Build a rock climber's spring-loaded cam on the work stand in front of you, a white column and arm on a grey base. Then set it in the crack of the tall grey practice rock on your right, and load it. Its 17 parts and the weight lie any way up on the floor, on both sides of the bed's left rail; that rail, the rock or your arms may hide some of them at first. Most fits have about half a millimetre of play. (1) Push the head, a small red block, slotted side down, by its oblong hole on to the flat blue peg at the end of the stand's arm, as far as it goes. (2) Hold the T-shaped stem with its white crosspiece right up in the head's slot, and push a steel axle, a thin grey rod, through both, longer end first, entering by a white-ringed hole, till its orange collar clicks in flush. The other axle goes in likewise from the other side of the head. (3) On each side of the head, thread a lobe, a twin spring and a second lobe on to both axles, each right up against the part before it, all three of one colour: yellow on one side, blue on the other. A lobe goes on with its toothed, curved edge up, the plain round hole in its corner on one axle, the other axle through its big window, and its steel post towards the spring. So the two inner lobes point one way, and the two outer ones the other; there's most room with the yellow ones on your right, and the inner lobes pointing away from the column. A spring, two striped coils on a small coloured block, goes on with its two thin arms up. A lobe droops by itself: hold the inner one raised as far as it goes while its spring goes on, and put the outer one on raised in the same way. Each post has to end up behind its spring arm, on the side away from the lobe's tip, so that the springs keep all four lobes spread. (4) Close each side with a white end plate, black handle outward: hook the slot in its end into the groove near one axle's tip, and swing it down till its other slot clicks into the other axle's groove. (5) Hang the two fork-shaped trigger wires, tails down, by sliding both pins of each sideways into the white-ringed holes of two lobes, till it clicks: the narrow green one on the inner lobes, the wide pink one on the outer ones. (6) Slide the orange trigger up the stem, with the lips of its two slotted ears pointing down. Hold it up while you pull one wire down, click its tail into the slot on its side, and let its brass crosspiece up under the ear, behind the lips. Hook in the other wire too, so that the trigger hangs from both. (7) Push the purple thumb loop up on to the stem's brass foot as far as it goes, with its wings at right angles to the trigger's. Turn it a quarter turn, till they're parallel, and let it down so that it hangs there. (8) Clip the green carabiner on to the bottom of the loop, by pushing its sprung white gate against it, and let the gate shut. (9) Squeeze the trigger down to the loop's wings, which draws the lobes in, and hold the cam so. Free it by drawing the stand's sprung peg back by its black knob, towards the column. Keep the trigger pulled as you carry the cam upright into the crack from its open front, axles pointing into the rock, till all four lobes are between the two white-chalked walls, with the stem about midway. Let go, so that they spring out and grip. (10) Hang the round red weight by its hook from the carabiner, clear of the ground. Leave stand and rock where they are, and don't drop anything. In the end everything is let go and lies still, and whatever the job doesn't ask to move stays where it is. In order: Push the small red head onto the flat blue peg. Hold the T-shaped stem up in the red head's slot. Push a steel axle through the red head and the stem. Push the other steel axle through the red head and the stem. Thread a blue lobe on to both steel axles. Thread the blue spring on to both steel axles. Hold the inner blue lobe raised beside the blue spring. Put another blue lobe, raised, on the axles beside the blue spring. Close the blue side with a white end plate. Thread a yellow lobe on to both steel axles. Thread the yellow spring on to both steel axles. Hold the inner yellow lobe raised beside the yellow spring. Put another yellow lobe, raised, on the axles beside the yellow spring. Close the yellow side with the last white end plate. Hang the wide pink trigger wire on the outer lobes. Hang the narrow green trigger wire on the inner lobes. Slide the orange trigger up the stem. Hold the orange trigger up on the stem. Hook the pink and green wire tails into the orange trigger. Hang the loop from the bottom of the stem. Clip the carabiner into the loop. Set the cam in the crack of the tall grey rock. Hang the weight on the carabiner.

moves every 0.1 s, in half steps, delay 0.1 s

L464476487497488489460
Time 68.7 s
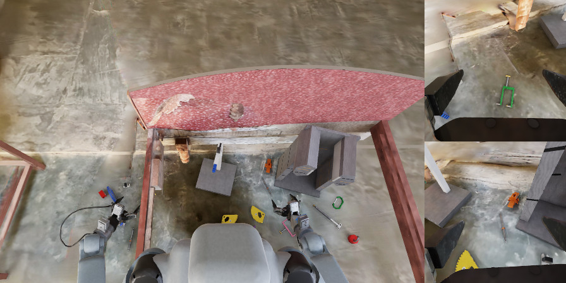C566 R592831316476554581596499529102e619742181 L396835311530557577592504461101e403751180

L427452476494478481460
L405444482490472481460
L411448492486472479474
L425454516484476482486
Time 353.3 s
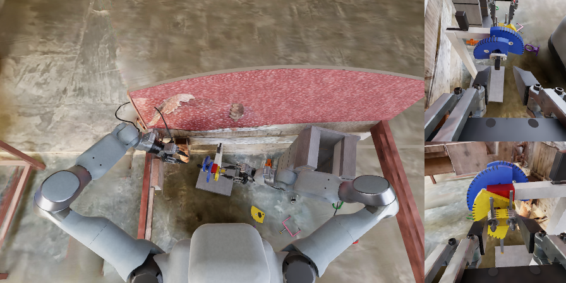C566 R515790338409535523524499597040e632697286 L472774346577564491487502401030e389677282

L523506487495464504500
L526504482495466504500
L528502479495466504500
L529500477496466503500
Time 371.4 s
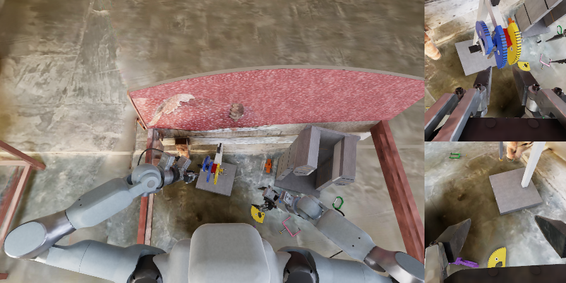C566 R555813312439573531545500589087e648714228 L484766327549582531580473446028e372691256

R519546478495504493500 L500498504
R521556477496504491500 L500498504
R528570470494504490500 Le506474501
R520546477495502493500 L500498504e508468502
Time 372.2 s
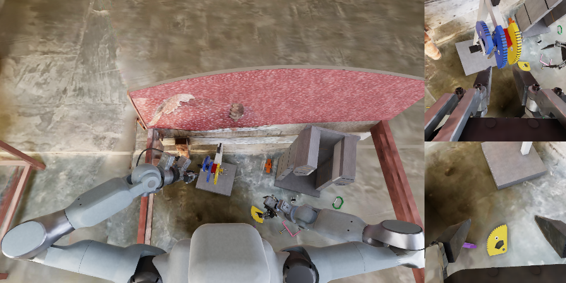C566 R563834305450581531551498586087e647703253 L484766327549582531580473446028e373687256

R516548479497502494500 L500498504e509468500
R520558484497504494500 L495500504
R525572475493504492500 L497500505
R517548482495502493500 L498500504e509474500
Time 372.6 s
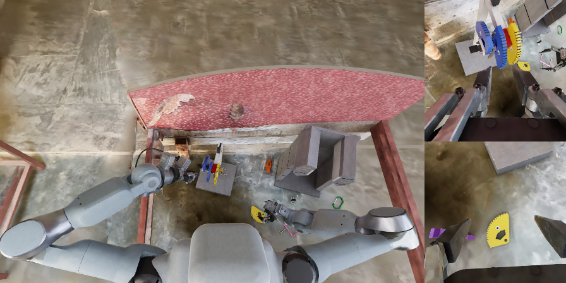C566 R567845301455584530552498585087e644705264 L484766327549582531580473446028e374683256

R516548484497502494500 L500498504e511466501
R520558484497504494500 L495500504
R523568478496504491500 L498498504
R516548484497504494500 L500498504e511472501
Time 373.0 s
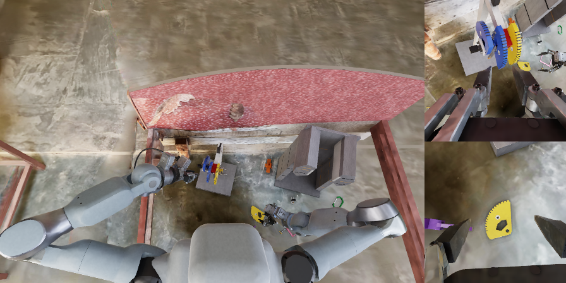C566 R571856298460587529554497584087e640711273 L484766327549582531580473446028e376679256

R511540488496502495500e475522546 L500498504e515462501
R512536491e471518550 L495500504
R514536487498500495500 L495500504
R516532484497502494500 L498498504e513470500
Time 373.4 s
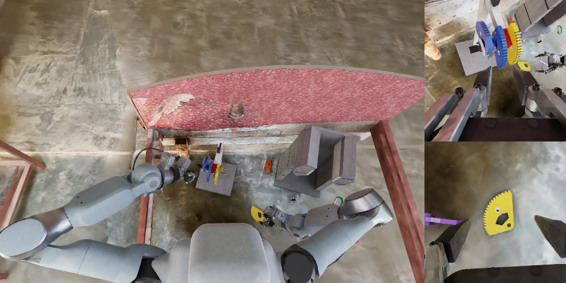C566 R572863297462588529555496583087e636716281 L484766327549582531580473446028e377674256

R510524490 L500498504e518462501
R505518498e476510535 L497500505
R506516497499502497500e472508539 L498500504
R508516493 L498498504
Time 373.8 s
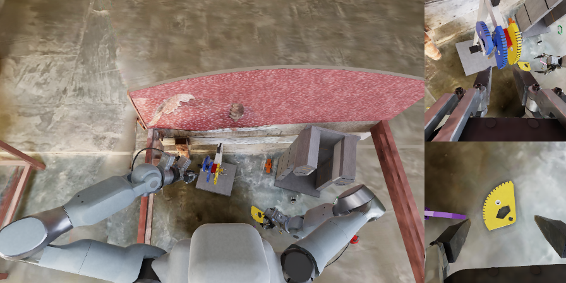C566 R574868295465589528556496583087e633719286 L484766327549582531580473446028e380670256

R508514493 L498498504e520464502
R508514493499502497500 Le524456502
R505510496e478506527 L495500504
R500504500e478500527
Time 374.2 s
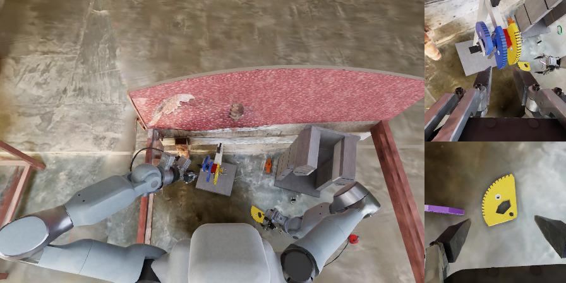C566 R575871294466590528557496582087e630721289 L484766327549582531580473446028e382665256

hold
R505500498
hold
hold
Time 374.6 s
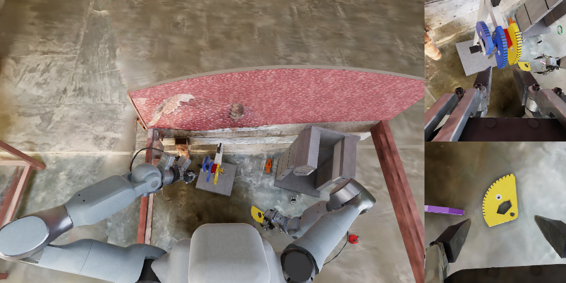C566 R575871294466590528557495582087e627722292 L484766327549582531580473446028e382665256

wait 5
R493522505
R486540508
R483544511501498503500
R491530509e464528528
R494524506e461522534
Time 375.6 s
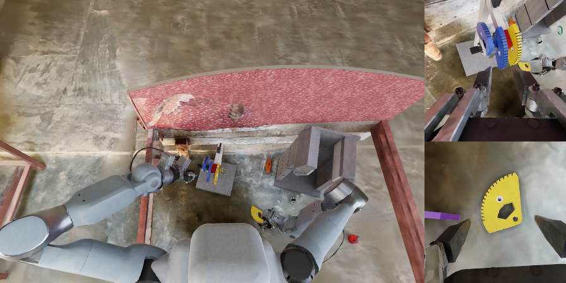C566 R573877296466590528557496582087e624727294 L484766327548582531580474446028e382665256

R495522504
R496522503
R495520502
R491514504e458514532
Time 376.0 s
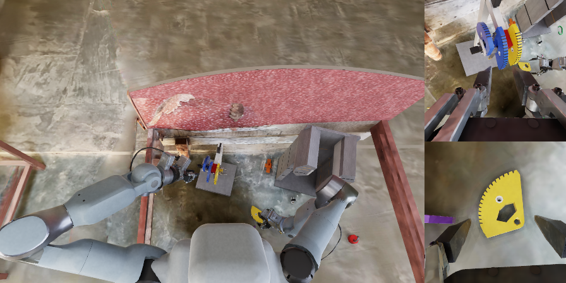C566 R572881297466590528557496582087e618730299 L484766327548582531580474446028e382665256

R496514503
R501514503
R498514504
R497512501e425516541
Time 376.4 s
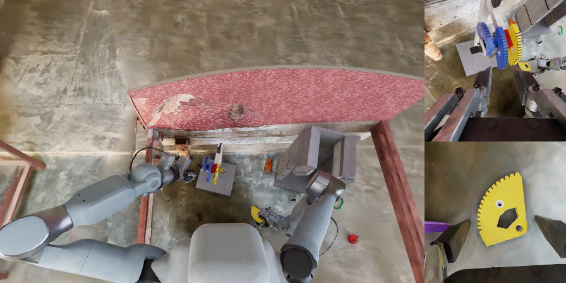C566 R571883298465589529557496582087e610733305 L484766327548582531580474446028e382665256

R500508496e454510525
R505504496
R504502497
hold
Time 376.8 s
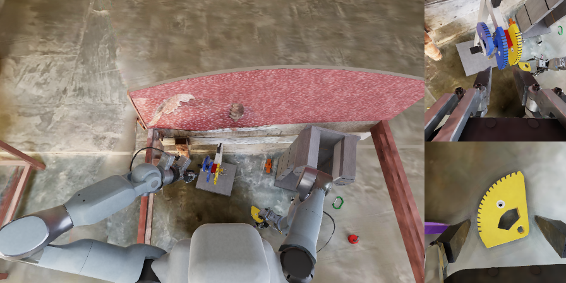C566 R570885298465590528556496582087e602734309 L484766327548582531580474446028e382665256

hold
R500500500500500500460
R500500500500500500460
R500500500500500500460e488502505
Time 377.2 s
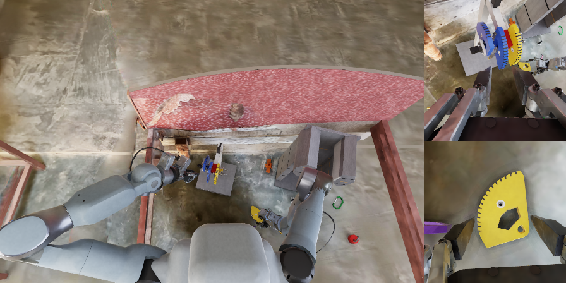C566 R570885298465590528556496582072e602735309 L484766327548582531580474446028e382665256

R500500500500500500460e488502505
R500500500500500500460
R500500500500500500460
hold
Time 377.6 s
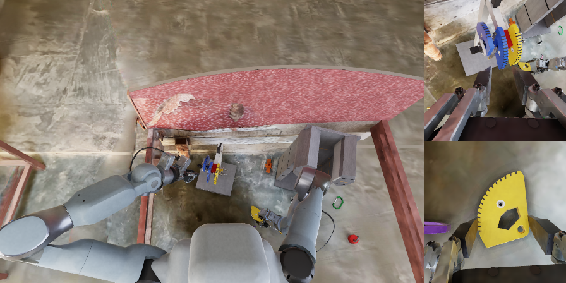C566 R570885298466590528557496582066e601734310 L484766327548582531580474446028e382665256

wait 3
R501484498
R504468497
R504458497e542460489
R505458496e551458482
R500458500
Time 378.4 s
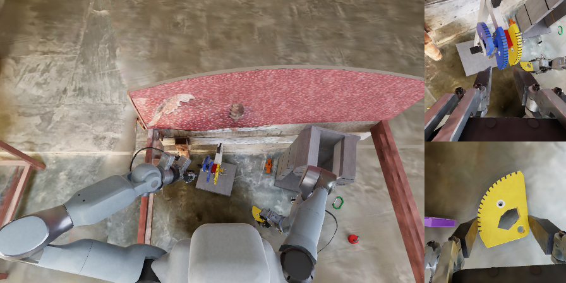C566 R571880297466590528556496583066e603730310 L484766327548582531580474446028e382665256

R495458502
R502456501501502503490e536458483
R506454501500506504490e547454476
R500448512497516510490
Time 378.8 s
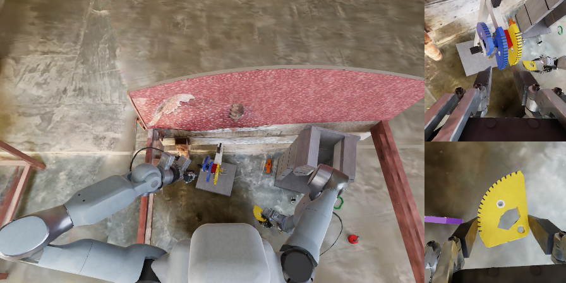C566 R573871297465589528557496582066e611721307 L484766327548582531580474446028e382665256

R492442519494522515490
R491438520492528519490e567444448
R488436518490530522490e575446434
R480434523491532525490
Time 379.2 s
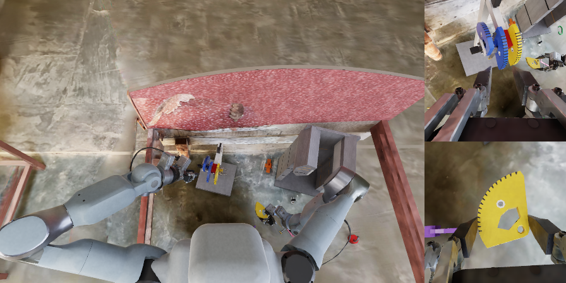C566 R572860299461587529570507571066e621711300 L484766327548582531580474446028e382665256

R474434527491532525490
R470436525489530524490
R470436522489528524490e544464435
R468434526491528525490e544468431
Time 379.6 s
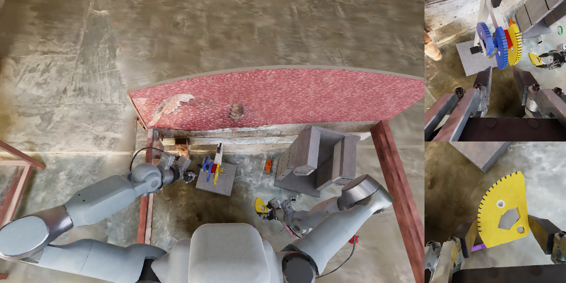C566 R568848302454583532581525553066e631703288 L484766327548582531580474446028e382665256

R465432531490530527490
R465430535492530527490
R467430535493530526490
R472428530493528526490
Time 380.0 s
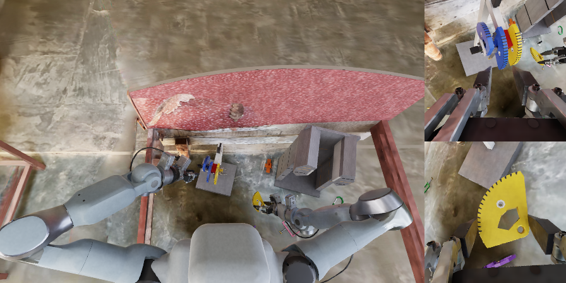C566 R563836308447576537584543532066e639697275 L484766327548582531580474446028e382665256

R470426529495526529490
R474426527495526529490e530496416
R477428522495526529490e525498416
R476424523496526532490
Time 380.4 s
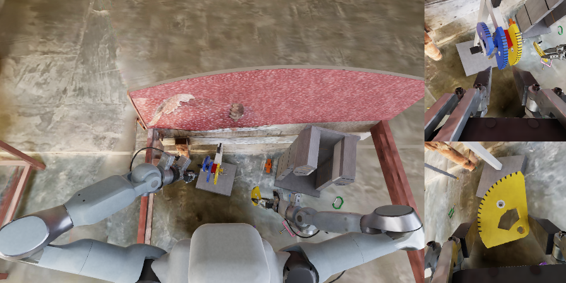C566 R558823313441567544579560514066e644695262 L484766327548582531580474446028e382665256

R476428519496524532490
R473432517496522532490
R469436515495522534490
R464440519495520534490
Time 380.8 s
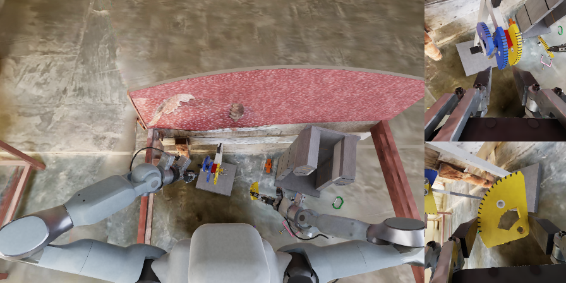C566 R554809316435555553564577498066e646695252 L484766327549582531580474446028e382665256

R459444521495518534490
R451448528494518536490
R447448535494518536490
R445454543494518536490
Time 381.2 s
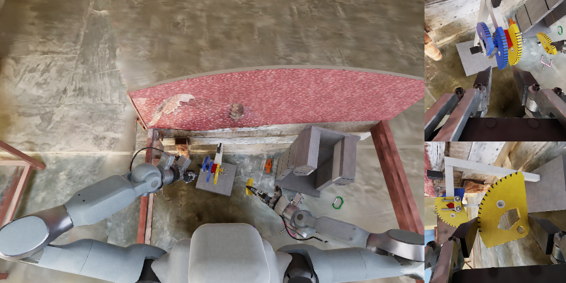C566 R546800320431542559543589486066e647705242 L484766327549582531580474446028e382665256

R444454549497516535490
R462460545502512526490e470604450
R462468541499508522490e474578486
R458474536497508523490
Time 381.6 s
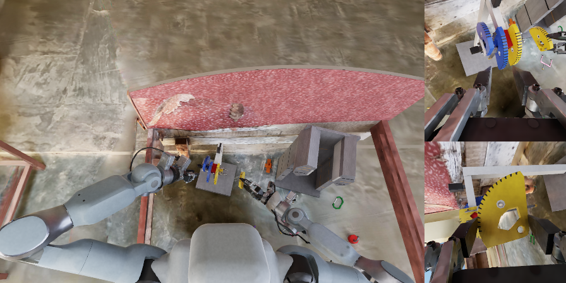C566 R536794327430530564523595480066e643733220 L484766327549582531580474446028e382665256

R455470537498510524490
R474482522500506513490
R480486516500504512490
R481484519500504512490
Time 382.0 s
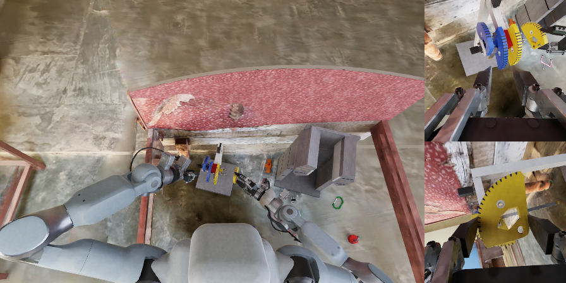C566 R529791332430523567509597477066e638746218 L484766327549582531580474446028e382665256

R479484518500504513490
R482486516499502511490
R486490513500502509490
R489488512501502507490
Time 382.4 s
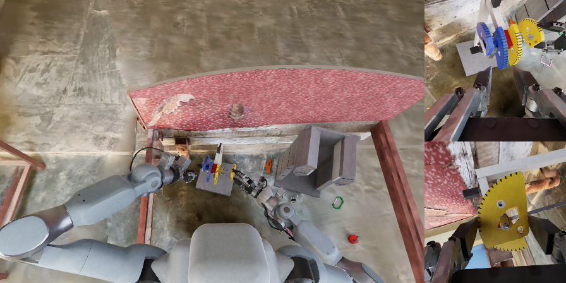C566 R526789335430519569502597476066e635752218 L484766327549582531580474446028e382665256

R488488509501502507490
R488488509501502507490
R488490509499502506490
R493494508
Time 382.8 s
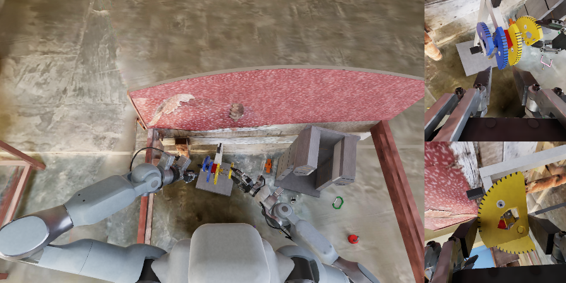C566 R524787337430515570497597476066e632755218 L484766327549582531580474446028e382665256

R497494505
R498496504
R499496502
hold
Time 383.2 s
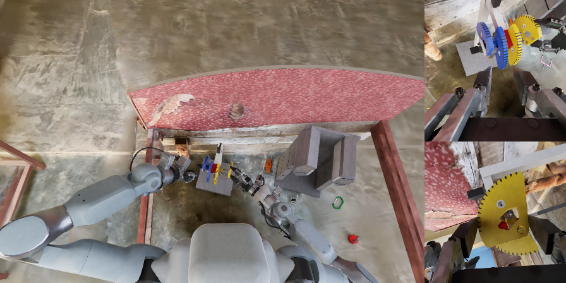C566 R523787337430515570496597475066e631757219 L484766327549582531580474446028e382665256

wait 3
R494496503504502500490
R489494508507502499490
R488496505
R490498506504500500490
R486500504
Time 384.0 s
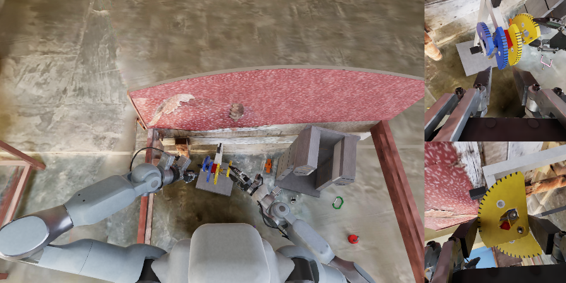C566 R521786338430513571496598479066e630759219 L484766327549582531580474446028e382665256

R489500503503500499490
R490498501504500497490
R487498502505500498490
R486498501
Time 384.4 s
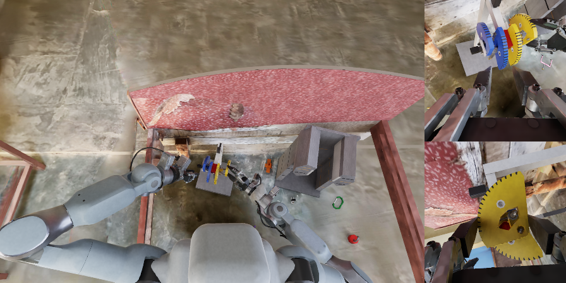C566 R519786339431512571497598481066e628761219 L484766327549582531580474446028e382665256

R487498502504500500490
R489498503
R486498504
R486498504
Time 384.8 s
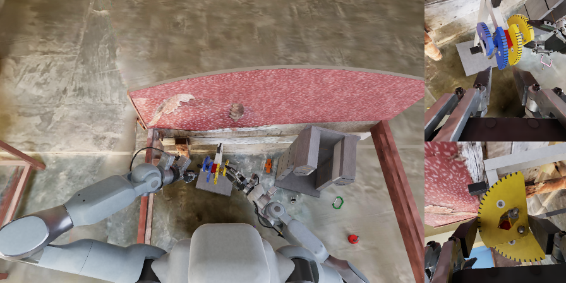C566 R517786339431510571497599483066e627763219 L484766327549582531580474446028e382665256

R486498504
R492498502
R496496500
R500500500
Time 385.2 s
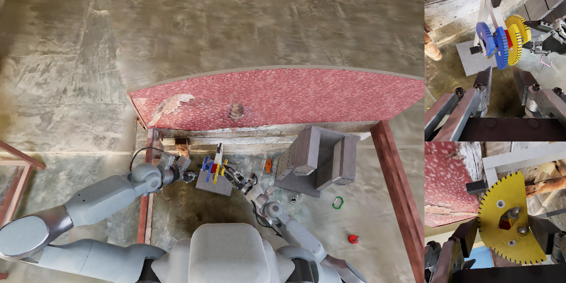C566 R516787340431511571498598483066e625765220 L484766327549582531580474446028e382665256

hold
R501500498
hold
R500500500500500500526
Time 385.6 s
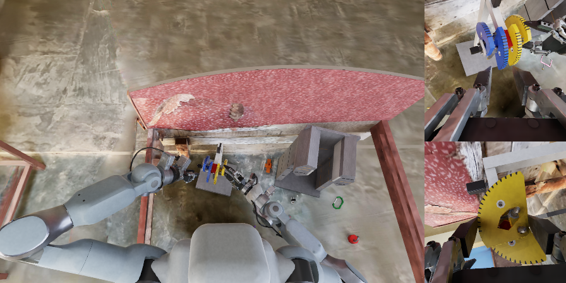C566 R516787340431510571497599483066e625765220 L484766327549582531580474446028e382665256

R500500500498500499526
R500500500500500500523
R500498500501500498508
hold
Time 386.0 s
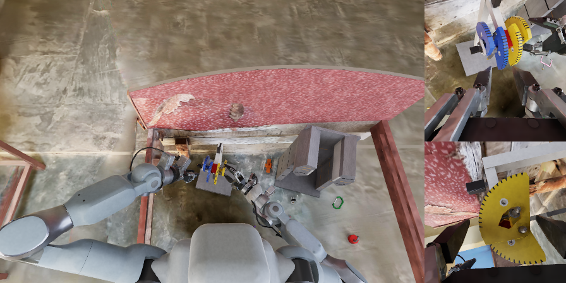C566 R516787340431510571497598483090e625765220 L484766327549582531580474446028e382665256

hold
hold
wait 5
R512498491
R522496480
